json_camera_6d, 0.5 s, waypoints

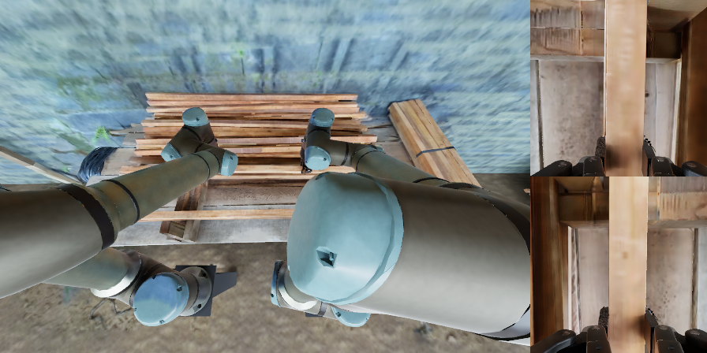R 184 -38 802, 0 49 87, 0 87 -49, 31. L -228 -38 802, 0 49 87, 0 -87 49, 32. Camera 826, 0 -49 -87
{"right": {"position": [0.184, -0.038, 0.802], "rotation": [1.000, -0.004, -0.001, 0.003, 0.871, -0.491], "gripper": 0.031}, "left": {"position": [-0.228, -0.038, 0.802], "rotation": [-1.000, 0.003, -0.004, -0.004, -0.871, 0.491], "gripper": 0.032}}

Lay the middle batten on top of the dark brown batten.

{"right": {"position": [0.184, -0.037, 0.804], "rotation": [1.000, -0.004, -0.001, 0.003, 0.871, -0.492], "gripper": 0.005}, "left": {"position": [-0.228, -0.037, 0.805], "rotation": [-1.000, 0.002, -0.003, -0.003, -0.870, 0.492], "gripper": 0.005}}
